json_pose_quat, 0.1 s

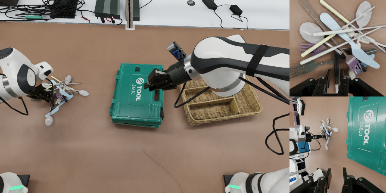R 352 -51 290, -2 71 -71, 3 -70 -71, 29. L 413 441 25, 1 -21 -98, 6 -98 21, 24. Camera -2 2 903, 45 -5 -89, 0 -100 6
{"right": {"position": [0.352, -0.051, 0.290], "rotation": [0.384, -0.923, -0.017, 0.005], "gripper": 0.029}, "left": {"position": [0.413, 0.441, 0.025], "rotation": [0.104, 0.994, 0.028, 0.000], "gripper": 0.024}}

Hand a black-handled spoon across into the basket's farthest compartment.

{"right": {"gripper": 0.030}, "left": {"position": [0.413, 0.440, 0.019]}}
